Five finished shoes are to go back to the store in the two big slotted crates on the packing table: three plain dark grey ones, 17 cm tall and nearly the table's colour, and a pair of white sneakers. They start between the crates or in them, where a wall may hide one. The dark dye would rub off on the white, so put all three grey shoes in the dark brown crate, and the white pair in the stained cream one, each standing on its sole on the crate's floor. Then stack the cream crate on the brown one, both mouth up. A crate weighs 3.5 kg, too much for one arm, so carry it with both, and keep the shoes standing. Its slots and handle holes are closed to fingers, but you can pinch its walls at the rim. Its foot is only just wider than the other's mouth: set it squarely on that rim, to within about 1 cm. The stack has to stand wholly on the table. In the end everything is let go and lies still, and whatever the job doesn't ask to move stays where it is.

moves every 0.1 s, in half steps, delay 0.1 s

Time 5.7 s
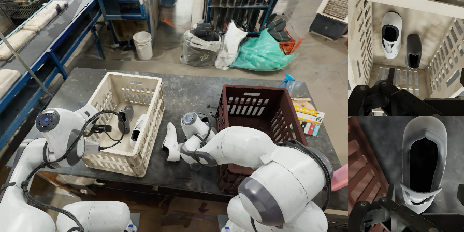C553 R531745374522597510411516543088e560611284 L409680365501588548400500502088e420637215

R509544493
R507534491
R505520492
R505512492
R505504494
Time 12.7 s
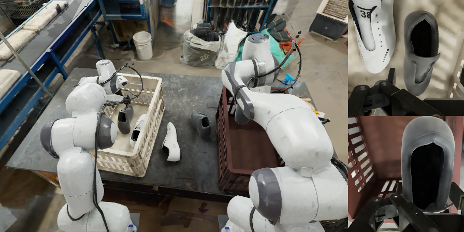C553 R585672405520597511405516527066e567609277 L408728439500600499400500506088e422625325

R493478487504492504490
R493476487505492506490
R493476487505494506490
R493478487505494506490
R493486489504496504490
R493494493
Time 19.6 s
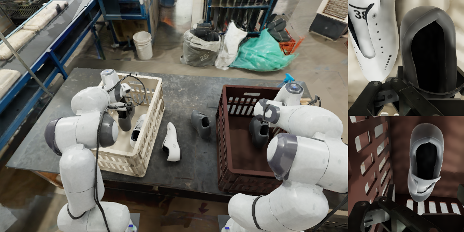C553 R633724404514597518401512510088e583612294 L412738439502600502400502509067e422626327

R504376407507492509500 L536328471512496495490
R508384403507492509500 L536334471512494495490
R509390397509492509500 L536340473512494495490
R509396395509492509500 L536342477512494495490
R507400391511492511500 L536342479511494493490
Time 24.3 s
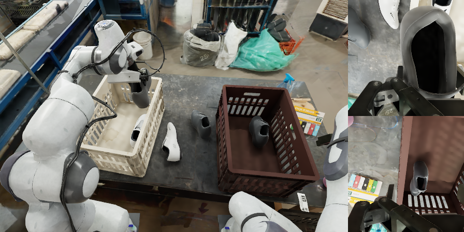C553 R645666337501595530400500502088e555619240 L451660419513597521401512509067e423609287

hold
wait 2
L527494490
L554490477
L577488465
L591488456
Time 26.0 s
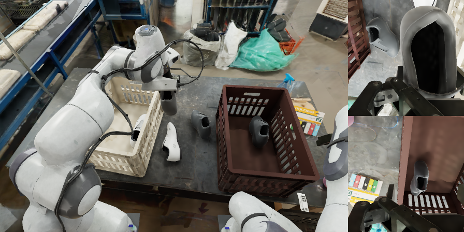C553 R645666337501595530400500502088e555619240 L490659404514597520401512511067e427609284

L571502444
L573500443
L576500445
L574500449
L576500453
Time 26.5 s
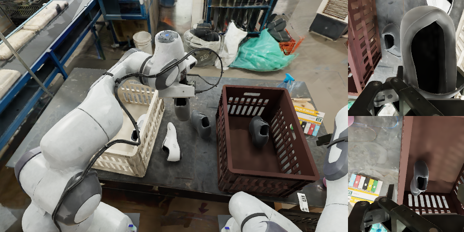C553 R645666337501595530400500502088e555619240 L506659395514597520401512511067e429609282

L579500457
L581500461
L587500464
L589500466
L590502468
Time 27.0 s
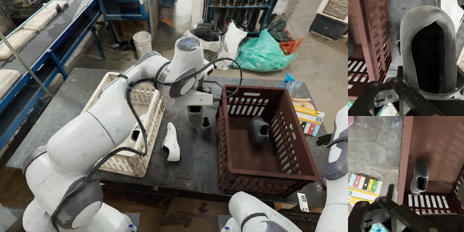C553 R645666337501595530400500502088e555619240 L521659385514597521401512511067e432610283

L589502466
L589500464498498502490
L587500464
L585500462
L585500460
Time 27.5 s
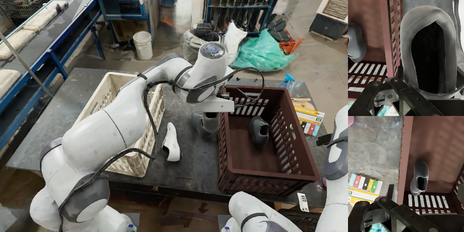C553 R645666337501595530400500502088e555619240 L538659378515596522401512512067e437611287

L583498461
L585498460
L587498460
L587500462
L587504462494500505490
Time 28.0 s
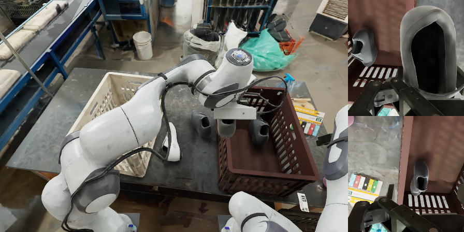C553 R645666337501595530400500502088e555619240 L554659371515596522401512512067e444614294

L587508460492500505490
L587512462491498507490
L585520462491498507490
L585530464490498505490
L583534465490498505490
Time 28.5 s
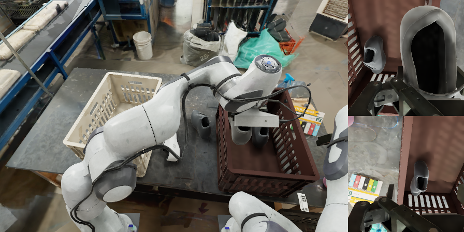C553 R645666337501595530400500502088e555619240 L569662363512597520401510512067e454619301

L573548468490498505490
L566556470490498505490
L560560473490498505490
L546570478491498507490
L534576481491498507490
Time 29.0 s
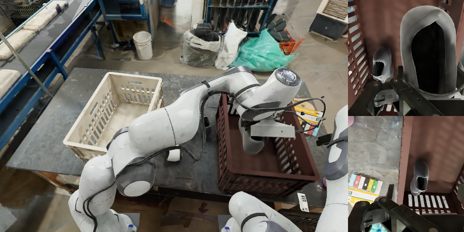C553 R645666337501595530400500502088e555619240 L583673358510598516401508512067e466628306

L527578484493498507490
L517580488492498505490
L513582493494498505490
L507584493494498505490
L499590494494498505490
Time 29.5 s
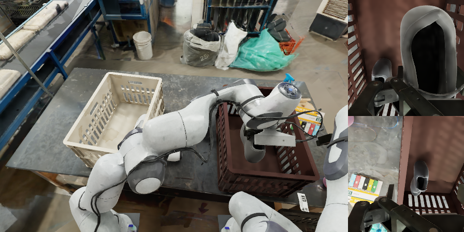C553 R646666337501595530400500502088e555619240 L589690356507599510401506511067e472634309

L495592492494500505490
L491592491494500505490
L489592491494498505490
L487592491492498505490
L487588491492498505490
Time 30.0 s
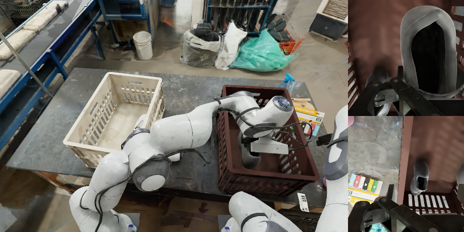C553 R646666337501595530400500502088e555619240 L590708356504600508401503512067e474638311

L487590491492498505490
L489590491490498503490
L489590489490498503490
L489592489490496503490
L489590489490496503490
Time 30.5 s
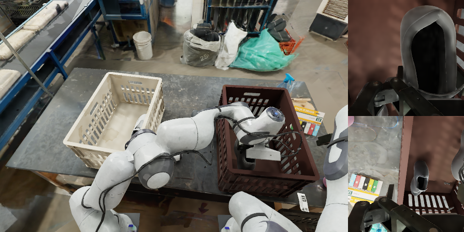C553 R646666337501595530400500502088e555619240 L589726356502600504401501512067e476642314

L489582489490496503490
L491560489492496503490
L491548489494498503490
L493538489
L493528489
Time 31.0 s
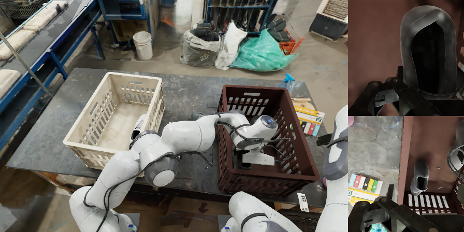C553 R646666337501595530400500502088e555619240 L589741356500600501401500512067e479647317

L491526489
L491522491
L491520491
L489518491
L491512491
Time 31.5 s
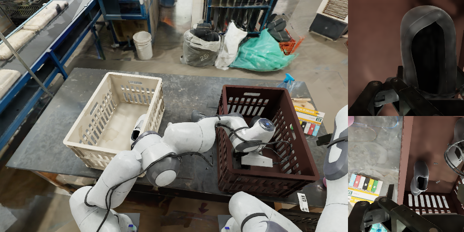C553 R646666337501595530400500502088e555619240 L589747356500600500401500512067e480649317

L489510491
L489512491
L489508491
L489508491
L491506491
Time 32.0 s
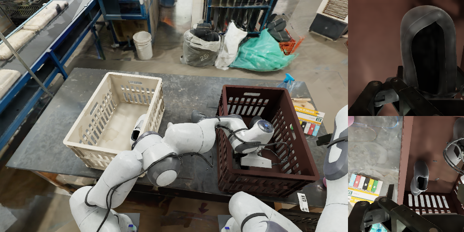C553 R646666337501595530400500502088e555619240 L589749356500600500401500512067e480650318

L491502493
L491500493
L491498493
L491498493
L491498493
L491498493
L491496493
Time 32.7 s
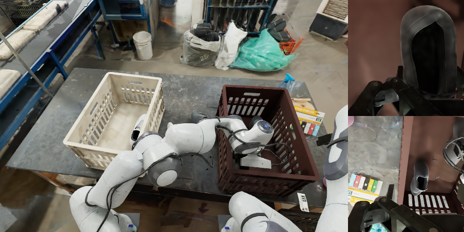C553 R646666337501595530400500502088e555619240 L589750355500600500401500512067e480651318

L492494495
L494492497
L494492497
L494492499
L496494498
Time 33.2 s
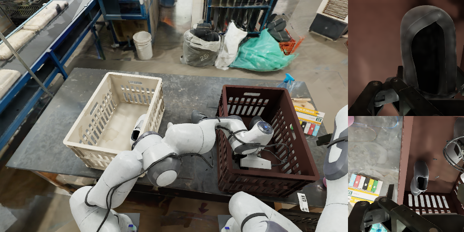C553 R646666337501595530400500502088e555619240 L588750355499600500401499511067e480650318

L498496500
hold
hold
hold
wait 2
L502502500500500498521
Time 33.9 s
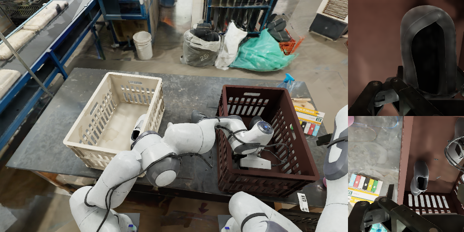C553 R646666337501595530400500502088e555619240 L588749355499600500401499511067e480649317

L502502500498500498521
L502472498500500498521
L500442498500500500514
L498420498
L494408497
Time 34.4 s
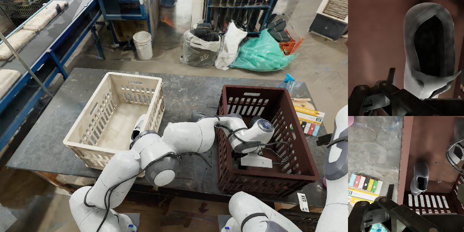C553 R646666337501595530400500502088e555619240 L589745355501600501401501511088e478647317

L492406495500498504500
L493410493
L495414490498498504500
L499416488
L501416488496496502500
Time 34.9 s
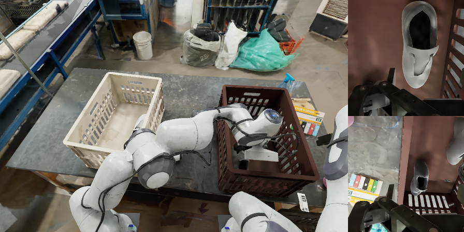C553 R646666337501595530400500502088e555619240 L588725356501600506401500511088e475641314

L503416486496496502500
L501416486496498502500
L499416484496498502500
L481422490
L465428495496498502500
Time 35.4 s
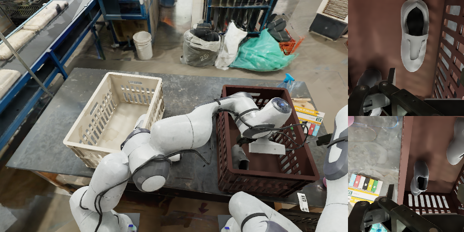C553 R646666337501595530400500502088e555619240 L586707357501600509400500509088e473636311

L452436500
L434446506496500502500
L419456511
L409466512496502502500
R477506518498498500500 L403472512
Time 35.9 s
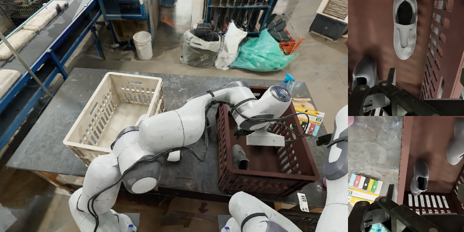C553 R646666337501595530400500502088e555619240 L578693360501599512400500506088e467630308

R455514538 L401478513496504500500
R435520556496498498500 L403480512498504500500
R420526567496498496500 L401486515
R416528572496498496500 L401488515498504498500
R418528571497498494500 L403488514
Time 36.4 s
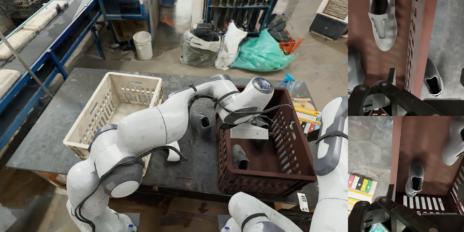C553 R638667344501596526400501500088e555619240 L561687365499599515400498505088e455620302

R422528569497498494500 L403490516498504498500
R422530569497498494500 L403490516
R424530569497498494500 L405492516498504496500
R424530571498498496500 L407492516497504494500
R424532573498498496500 L405492516497504494500
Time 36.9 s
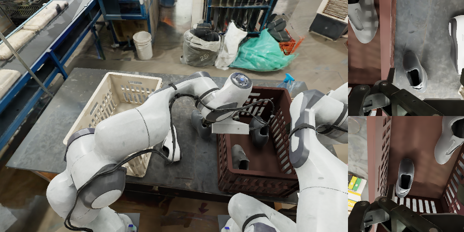C553 R623671355503598521400504496088e555618242 L544684370498598517400497503088e444614294

R426532573498498496500 L405492516497504494500
R426532573498496496500 L407492516497506494500
R426530571498496496500 L409494516497506494500
R426526571498498496500 L411494516497506494500
R426524573498498496500 L411494518497504492500
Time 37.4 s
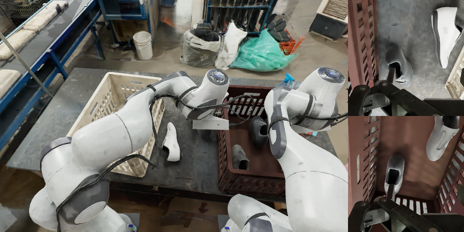C553 R610676367506598517401507492088e556616246 L525682375497598520400496503088e435610285

R426522575496498496500 L411494518497504492500
R426522575496498496500 L413492518499504492500
R426524577496498498500 L413492518499506492500
R427524579496496498500 L413492518499506492500
R428526576496496496500 L415492517499506492500
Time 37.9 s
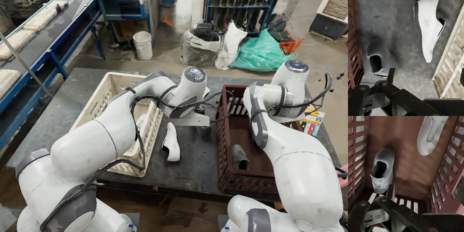C553 R596680378508599512401510489088e558613254 L507681381496597523400496501088e428609278

R428526576496496496500 L415492519499506490500
R430526576495498494500 L415492519499506490500
R434526574495498494500 L417492519499506490500
R436528574495496492500 L417492519499504490500
R438528574495496492500 L418490521499504490500
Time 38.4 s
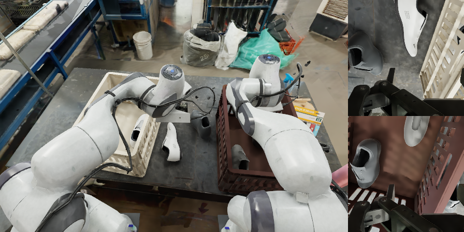C553 R582685390508599508401509486088e562610265 L489679386496597526400496501088e423609271

R438528574495496490500 L420490521499506490500
R436530576495496490500 L418490523499506492500
R434532576493496493500 L418490523501506492500
R434532574493496493500 L420490525501506492500
R434534572493496493500 L418490525503506492500
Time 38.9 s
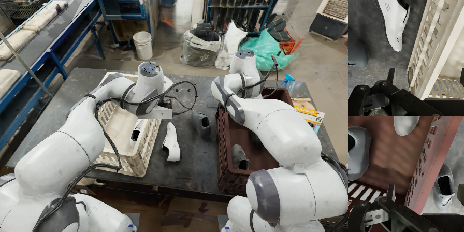C553 R569691401511599504402512482088e566609279 L472678390496596527400496499088e419609266

R436536570491496493500 L416488527503506492500
R436536568491496493500 L416488527503506492500
R435538566491496493500 L443490519501506494500
R433542566492496495500 L471492511501506494500
R433542564492496495500 L494494505499508494500
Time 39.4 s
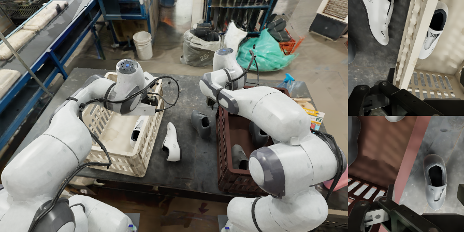C553 R557698413514599500403513478088e571612297 L456677395498596530400498498088e417610263

R437550562492496495500 L506496503500508496500
R439556560491496493500 L506496503500508496500
R443560557491496493500 L506496503500508496500
R448568551491496493500 L506496503499506494500
R454574546494496495500 L506498501497504494500
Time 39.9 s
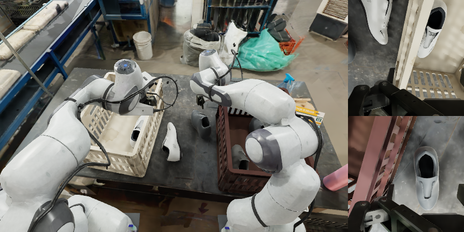C553 R546709422516599494404514474088e574620314 L456677395498595530400498500088e417610262

R463572541494496495500 L506498501
R477552530495498494500 L506498499
R484544523497498494500 L506498499
R490534519499498494500 L506498499
R493528515499498492500 L504498502
